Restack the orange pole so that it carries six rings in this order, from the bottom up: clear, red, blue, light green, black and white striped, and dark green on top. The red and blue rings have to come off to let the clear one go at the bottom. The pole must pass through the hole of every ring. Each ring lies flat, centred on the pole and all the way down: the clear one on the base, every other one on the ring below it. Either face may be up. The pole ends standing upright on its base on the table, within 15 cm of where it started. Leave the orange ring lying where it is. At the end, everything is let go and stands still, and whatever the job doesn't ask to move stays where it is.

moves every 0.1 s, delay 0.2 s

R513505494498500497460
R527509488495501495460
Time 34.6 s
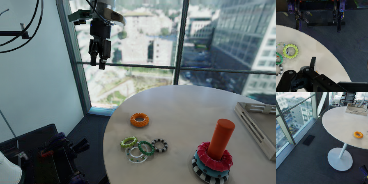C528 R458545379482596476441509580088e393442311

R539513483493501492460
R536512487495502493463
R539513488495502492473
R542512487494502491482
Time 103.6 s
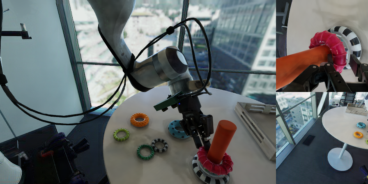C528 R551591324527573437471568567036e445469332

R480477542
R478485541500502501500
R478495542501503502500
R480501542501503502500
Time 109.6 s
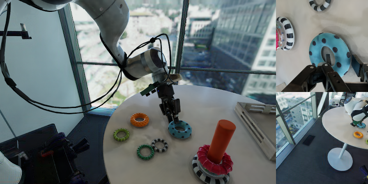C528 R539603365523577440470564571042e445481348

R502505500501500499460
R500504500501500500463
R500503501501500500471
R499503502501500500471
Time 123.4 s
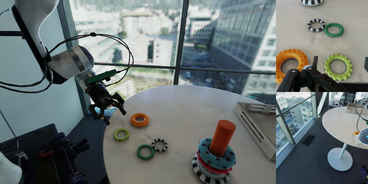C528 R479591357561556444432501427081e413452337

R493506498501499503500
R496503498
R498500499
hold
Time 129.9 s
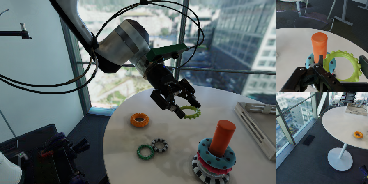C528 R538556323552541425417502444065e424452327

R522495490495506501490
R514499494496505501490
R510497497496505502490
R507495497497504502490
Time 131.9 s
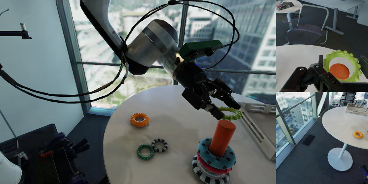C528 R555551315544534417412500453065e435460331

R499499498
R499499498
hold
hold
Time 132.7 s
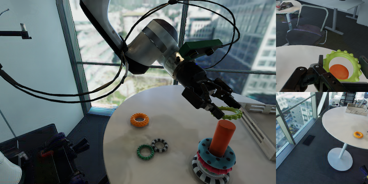C528 R555551314544534417412500453065e435460331

hold
hold
hold
hold
hold
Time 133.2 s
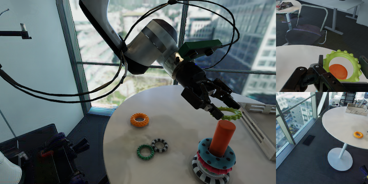C528 R555551314544534417412500453065e435460331

R502506500
R503511498
R504516497
R506520495
R509519492
R512516489501500499490
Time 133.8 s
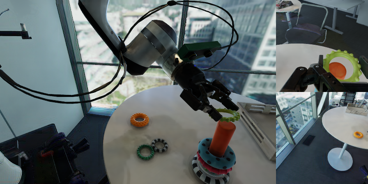C528 R554553314544535417412498453065e435460331

R512515491508500503490
R511515494515500506490
R509516497520501509490
R506514499522501511490
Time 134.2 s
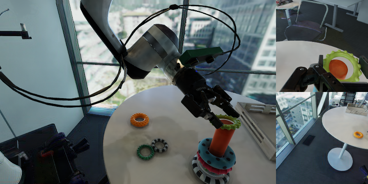C528 R555558311543540419412499453065e436460329

R505515501516500508490
R504519503510500505490
R502530504505500503490
R501538505502500502490
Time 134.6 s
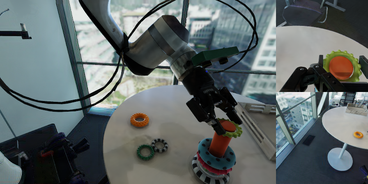C528 R557561310539557427412501453065e436459326

R501541504
R503533502
R505528502
R507523502
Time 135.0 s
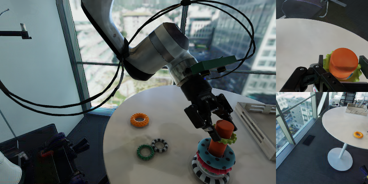C528 R555568311538559428412499452065e438460326

R508521502
R509520501
R509519501
R510518501
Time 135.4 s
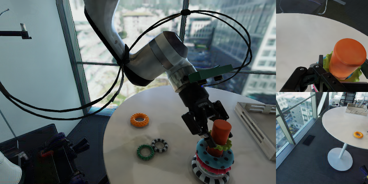C528 R554574311537559428412498453065e440462327

R511517501
R511517501
R512515500
R512512500
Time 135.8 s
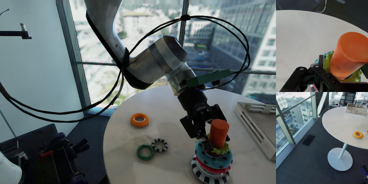C528 R554576311537560429412498453065e441463328

R513509500
R513507500
R513507500
R512507500
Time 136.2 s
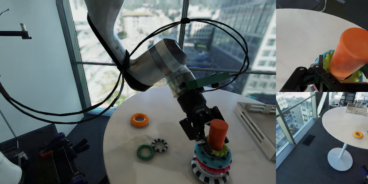C528 R554578311536560428412498453065e442464328

R510507501
R507506501500500499516
R504504502500500500516
R502501501500500500516
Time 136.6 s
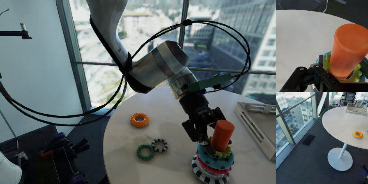C528 R556579311538559428412499453065e443465328

R500498501500500500507
R499497500
R498497500
R497498499
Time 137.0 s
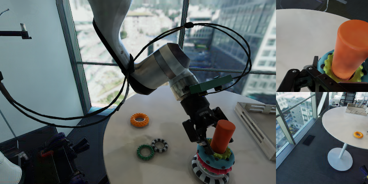C528 R557580312538559429412500453081e445466328

R497498499
R497498499
R497498499
R497498499
R497498499
R497498499
R497498499
R497499499
R497499499
R497499499
R498500499
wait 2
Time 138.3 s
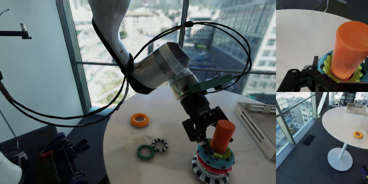C528 R557580311538559429412500453081e444466328

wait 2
R492490514500502500500
R483480528500503500500
R475482536500511500500
R468489539501519500500
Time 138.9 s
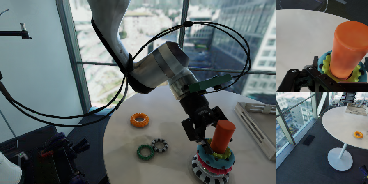C528 R556578313538558428411500453081e443465329

R469501534501525500500
R475511529501527500500
R481519525501529500500
R485524524501529499500
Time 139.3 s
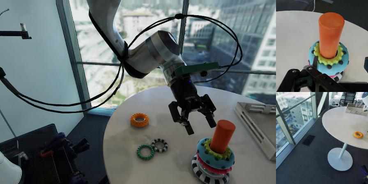C528 R546573322525558423405499469081e441465332

R486526525501530499500
R486526527500530499500
R485525529500530499500
R485525530500529499500
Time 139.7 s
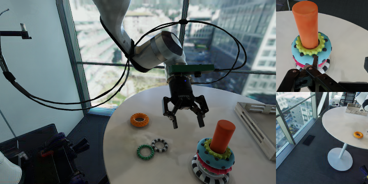C528 R537576327503559419400499496081e445472337

R485525531501529499500
R484524532501529499500
R484524532501529499500
R486523530501527499500
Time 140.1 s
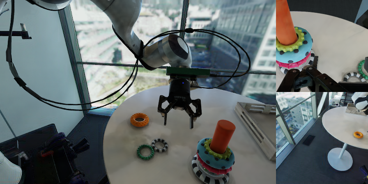C528 R529581334477558422404499528081e452483342

R492521524501522499500
R495522517501517499500
R497523512501513499500
R497522510501511499500
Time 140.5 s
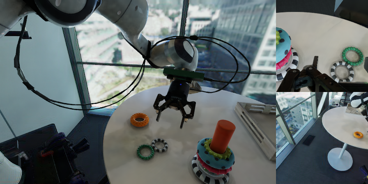C528 R524584340462558428411500546081e455491343

R496521510501509500500
R496519510501508500500
R496518510501507499500
R496518509501507499500
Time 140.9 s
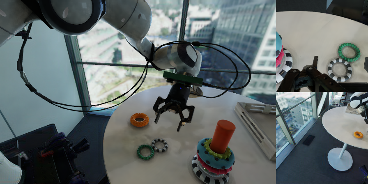C528 R522587340456558431416500554081e457495343

R496517509502507499500
R498515508502506499500
R500513508502505500500
R501511508501504500500
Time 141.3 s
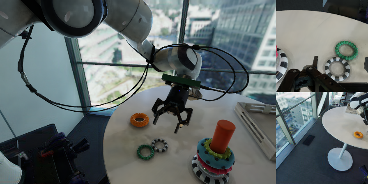C528 R521590341453558433418500557081e458496343

R501511508501504499500
R501511509501503499500
R501511509502503499500
R502509507
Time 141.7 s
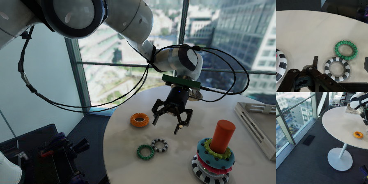C528 R521590341452558434419500558081e458497343

R502506504
R502503502
hold
hold
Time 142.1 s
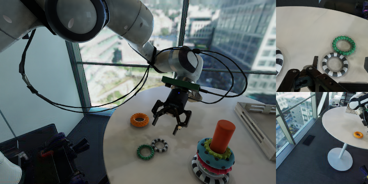C528 R521593343451559435420500560081e459499343

R500498499
R500498499
R499498499
R499499499
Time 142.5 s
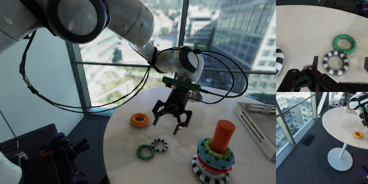C528 R521593343451559436420500560081e459500343

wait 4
R495510493
R490522486
R487530482
R487534480
R489528483
R492520488
R496511493
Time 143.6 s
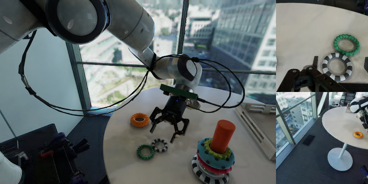C528 R518600339450558436421499561081e459500342

R498506497
R500504498
R501504499
R501506499
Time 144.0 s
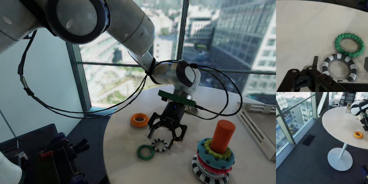C528 R516604337449557436421499561081e460500342

R500507499
R500509499
R500511499
R501509499
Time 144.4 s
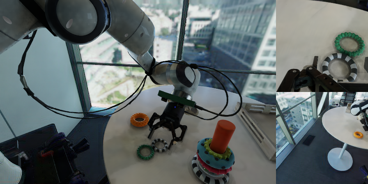C528 R516605337449557436421499561081e460500342

R501508499
R502507499
R502507499
R502507499
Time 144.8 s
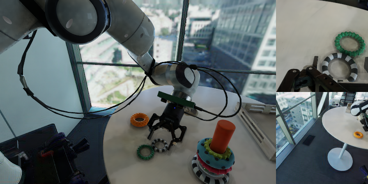C528 R516605336450557436421499561081e460500342

R502507499
R501506499500499499464
R500503499500499499464
R500502499500499500468
R499503500500499500477
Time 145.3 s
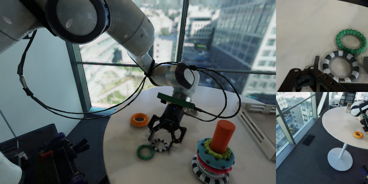C528 R516606336451559436421500561072e460500342

R498503500500499501483
R498503500500499501483
R498503500500499501483
R498503500
R498503500
R498503500
R498503500
R499499501
R500495502
R508480506
R517465510
R525447507498495501490
R530434502497491501490
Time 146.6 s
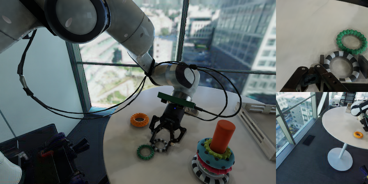C528 R517605337451559436420500561062e459499342

R532426492494485501490
R531422484492481502490
R529420480490479502490
R527419478490478503490
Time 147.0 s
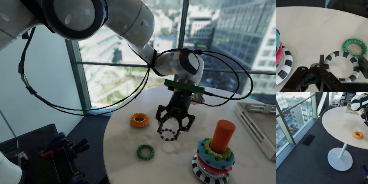C528 R526589336459557429414501551062e458496342

R524419476490478503490
R521419474490478503490
R521421473490478503490
R523424473490477503490
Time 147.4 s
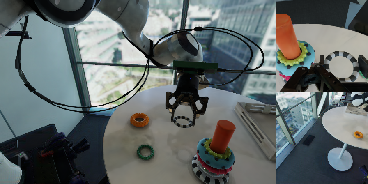C528 R535569330475550417405503531062e454488343

R527440472491476503490
R528456473492478502490
R523470476493482502490
R520483479494485501490
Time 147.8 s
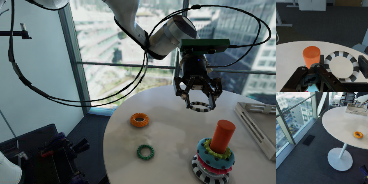C528 R543553324491543410401502512062e449479342

R518491483495488501490
R517494487495490501490
R515494489496491501490
R514492491497492500490
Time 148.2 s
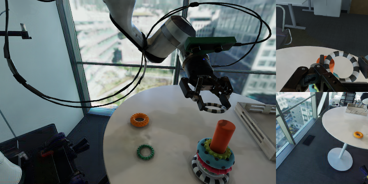C528 R548551319502539408400501498062e447475340

R514491492497493500490
R513489492498494499490
R513489492498495499490
R513489492498495499490
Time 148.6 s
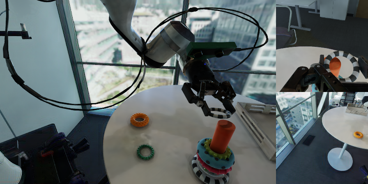C528 R551553317508536407400500491062e447475339

R512489492498495500490
R510488494498496500490
R508487495498497500490
R507486497
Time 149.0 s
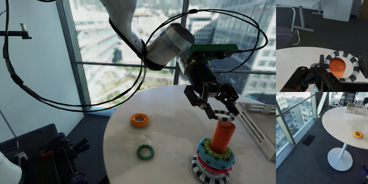C528 R553554315511535407401499488062e447475339

R507486497
R506486497
R506486497
R505488498
R503491498
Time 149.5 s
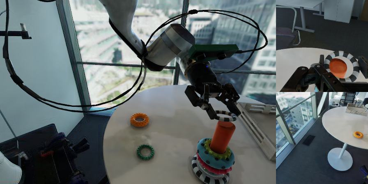C528 R554554315512534407401499487062e447475339

R502495499
hold
hold
R499502500
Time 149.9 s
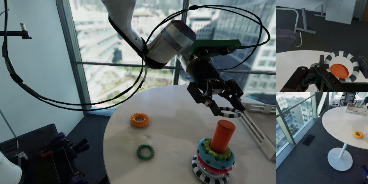C528 R555550314513534407401499486062e447474338

R499502500
hold
hold
hold
hold
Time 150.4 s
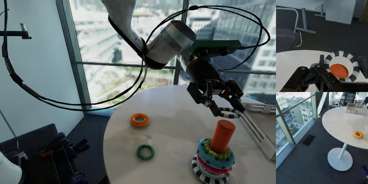C528 R555551314513534407401499486062e447474338

R501506500
R501512499
R501516497
R502518494
R503517492505501499490
R504515491509501499490
R502513493516502501490
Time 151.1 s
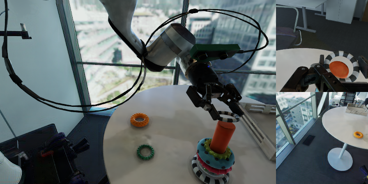C528 R555554313513535407401498485062e447474338

R498512496523503502490
R494515501523503503490
R493516504520502503490
R491525505513501503490
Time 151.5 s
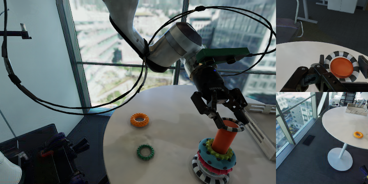C528 R557558311514546412401500485062e447473334

R491532506508501503490
R491533506505502503490
R493532506504502502490
R497529505503503500490
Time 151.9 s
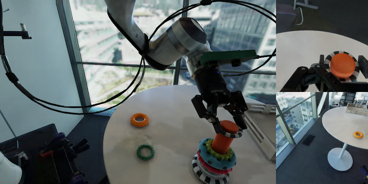C528 R557563311513556418401500484062e447470331

R498526504503503500490
R499523503503504500490
R499520503503504500490
R499519503503504499490
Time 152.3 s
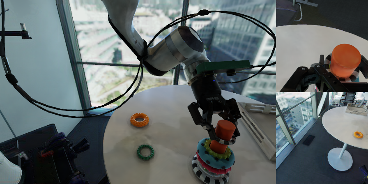C528 R555570311513557419401499483062e448471331

R500518504503503499490
R500518504503503499490
R499516503502503500490
R499513503502503500490
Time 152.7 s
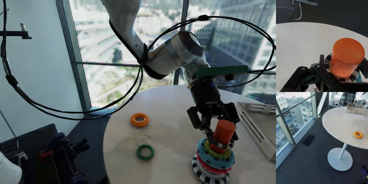C528 R555573311513557419401499483062e449473332

R499511503502504500490
R500509503502504499490
R500508503502504499490
R500508503502503499490
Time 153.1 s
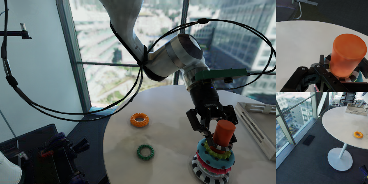C528 R555574311513557419401499483062e450473332

R501507503502503500490
R502505503502502500515
R502503502501502500515
R501501501500501500515
